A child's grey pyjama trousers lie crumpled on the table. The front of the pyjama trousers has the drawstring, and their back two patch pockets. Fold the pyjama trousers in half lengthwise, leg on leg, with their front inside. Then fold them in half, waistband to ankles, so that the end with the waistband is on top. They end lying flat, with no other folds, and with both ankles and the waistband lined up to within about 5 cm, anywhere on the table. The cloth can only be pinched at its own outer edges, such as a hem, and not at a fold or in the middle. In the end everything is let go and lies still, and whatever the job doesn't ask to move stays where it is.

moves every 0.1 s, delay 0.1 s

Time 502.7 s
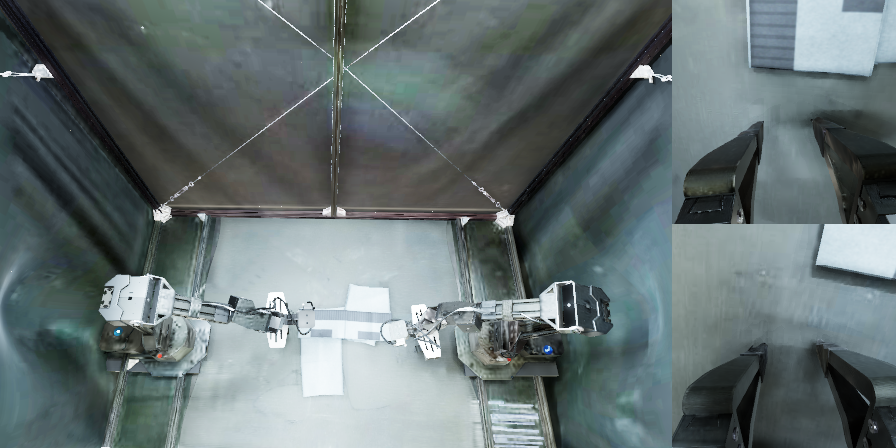C564 R559808308479597485484512598036 L465808325515596522505522403036

R475482526498510521500 L522485506488498488500
R484488520500509514500 L518489504492498490500
R488489522501509512500 L516488507494498490500
R489488524503508512500 L517487508495499490500
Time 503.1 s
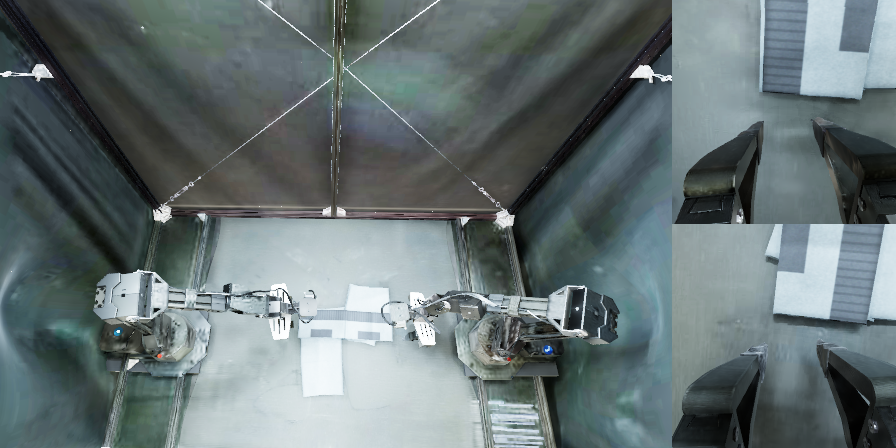C564 R550802315458589485489512599036 L470804326526596511507510401036

R490488527503509512500 L518485510495499490500
R494490525504508510500 L516486510496498491500
R497493521503507507500 L513489509497498492500
R500496517503506505500 L512490508498498492500
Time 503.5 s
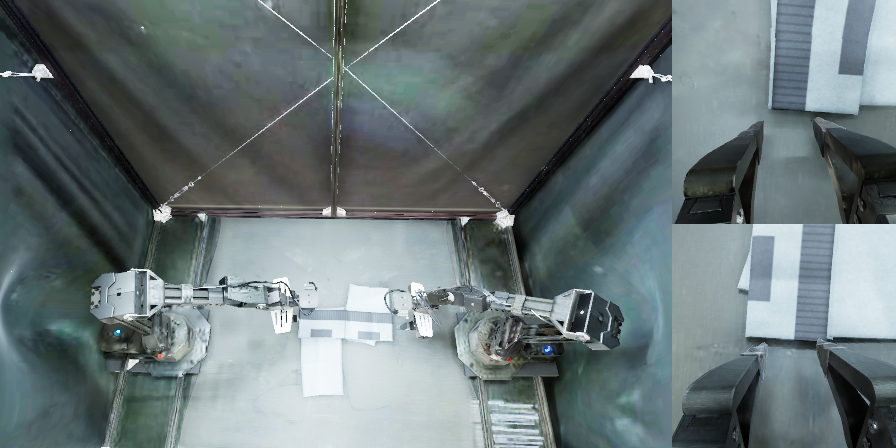C564 R546797323445583491494507600036 L474800329534594507508504400036

R500497515502506504500 L510491507499499494500
R501497513502505504500 L509493507499499495500
R502499511501504503500 L508494507499499495500
R502499510501504503500 L508494507499499495500
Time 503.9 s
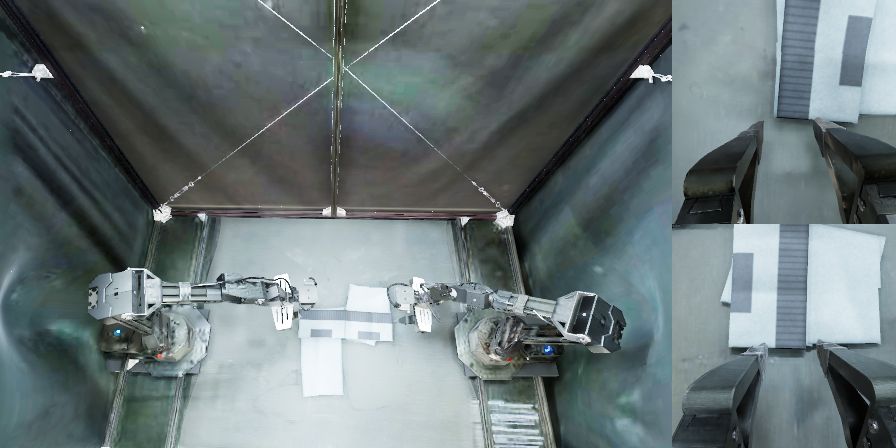C564 R545795327440580496498503600036 L476798330539592505509502400036

R502499510501504502500 L508493506500498495500
R501499510502504502500 L507495505500499496500
R502500509502504501500 L506496505500499497500
R502501505501503501500 L505497504
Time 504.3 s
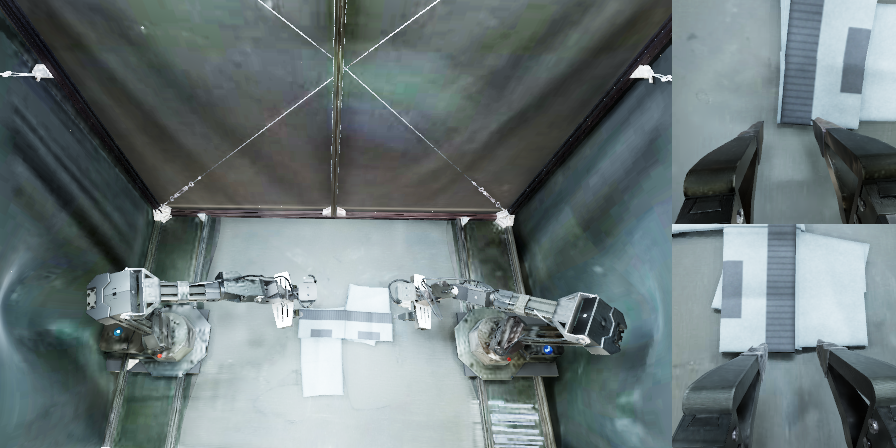C564 R544794330438578499500502600036 L478797331542591505509501400036

R503502503 L505497504
R503502503 L505497503
R504502503 L505498503
R504503502 L504499503
